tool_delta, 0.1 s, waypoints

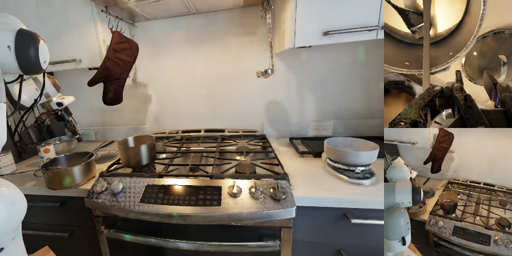R -578 264 961, 27 94 19, -51 -3 86, 32. Camera 429, -2 26 97, 100 8 0

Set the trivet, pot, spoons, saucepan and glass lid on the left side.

R483582520503493500501
